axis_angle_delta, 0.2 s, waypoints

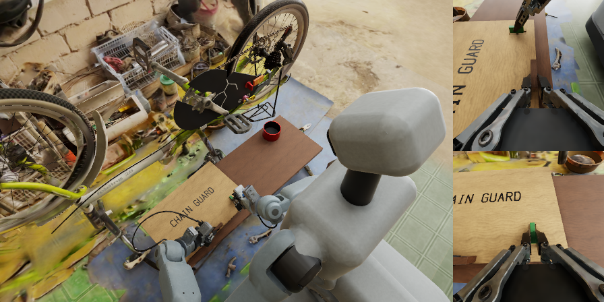R 375 31 174, 64 3 -76, 5 -100 0, 10. L 321 182 171, 3 -74 -67, -100 -5 0, 12. Camera -18 423 1436, 41 -36 -84, -67 -74 0

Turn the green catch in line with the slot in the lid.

right position: -0.1 0.2 -0.1; rotation: 0.67 0.75 0.00 0.4; gripper: 3.4
left position: 0.0 0.0 0.0; gripper: 0.0
